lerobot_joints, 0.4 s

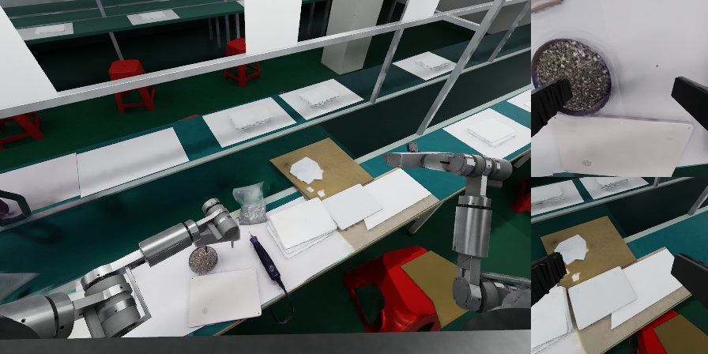R joints 118 -65 -70 -94 11 79 -9, 723 -521 372, 76 -1 -65, 0 -100 2, 96. L joints 53 100 -49 -40 -10 82 -65, 517 152 74, 4 4 -100, 20 -98 -3, 96. Torso joints 252. Base. Camera 60 -2 1017, 66 -3 -75, -2 -100 2
{"right_j1.pos": 118.0, "right_j2.pos": -65.3, "right_j3.pos": -69.5, "right_j4.pos": -94.4, "right_j5.pos": 11.3, "right_j6.pos": 79.0, "right_j7.pos": -8.7, "right_grip.pos": 100, "left_j1.pos": 52.6, "left_j2.pos": 100.1, "left_j3.pos": -49.2, "left_j4.pos": -40.5, "left_j5.pos": -9.6, "left_j6.pos": 82.5, "left_j7.pos": -64.6, "left_grip.pos": 100, "t1.pos": 252.0, "forward.pos": 0.0, "left.pos": 0.0, "turn_left.pos": 0.0}

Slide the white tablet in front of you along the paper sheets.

{"right_j1.pos": 118.0, "right_j2.pos": -65.3, "right_j3.pos": -69.5, "right_j4.pos": -94.4, "right_j5.pos": 11.3, "right_j6.pos": 79.0, "right_j7.pos": -8.7, "right_grip.pos": 100, "left_j1.pos": 56.0, "left_j2.pos": 100.7, "left_j3.pos": -42.1, "left_j4.pos": -45.8, "left_j5.pos": -14.5, "left_j6.pos": 83.5, "left_j7.pos": -67.7, "left_grip.pos": 100, "t1.pos": 252.0, "forward.pos": -0.1, "left.pos": -0.1, "turn_left.pos": 0.0}
